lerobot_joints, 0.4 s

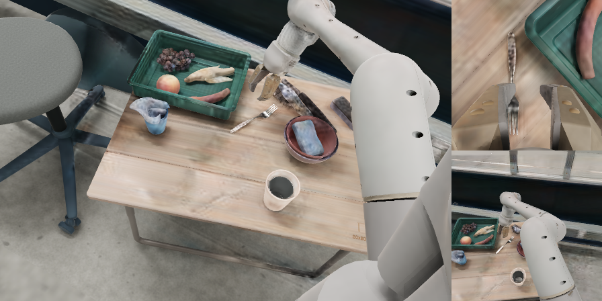R joints 15 66 36 34 -7 89 -98, 691 114 98, -29 33 -90, 73 68 2, 45. Camera -64 182 859, 57 -1 -82, 16 -98 12
{"j1.pos": 15.4, "j2.pos": 66.1, "j3.pos": 35.9, "j4.pos": 34.0, "j5.pos": -6.8, "j6.pos": 89.1, "j7.pos": -97.9, "grip.pos": 30}

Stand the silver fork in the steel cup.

{"j1.pos": 15.0, "j2.pos": 67.3, "j3.pos": 32.1, "j4.pos": 35.2, "j5.pos": -1.9, "j6.pos": 88.5, "j7.pos": -101.1, "grip.pos": 30}
